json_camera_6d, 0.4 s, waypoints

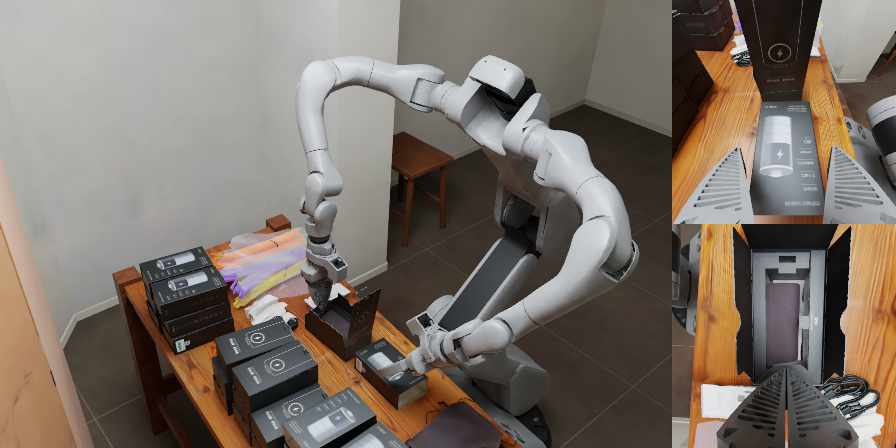R -43 236 1926, 0 82 57, -75 38 -54, 0. L 162 355 1708, -40 32 86, 80 -34 49, 114. Base. Head 0 49. Camera 1353, 0 -83 -56
{"right": {"position": [-0.043, 0.236, 1.926], "rotation": [0.658, 0.424, -0.623, -0.753, 0.375, -0.540], "gripper": 0.000}, "left": {"position": [0.162, 0.355, 1.708], "rotation": [-0.444, -0.888, 0.121, 0.804, -0.336, 0.491], "gripper": 0.114}, "base": [0.000, 0.000, 0.000], "head": [0.000, 0.859]}

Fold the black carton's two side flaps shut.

{"right": {"position": [-0.036, 0.225, 1.910], "rotation": [0.659, 0.424, -0.622, -0.753, 0.375, -0.542], "gripper": 0.041}, "left": {"position": [0.162, 0.355, 1.708], "rotation": [-0.444, -0.888, 0.121, 0.804, -0.335, 0.491], "gripper": 0.114}, "base": [0.000, 0.000, 0.000], "head": [0.000, 0.858]}
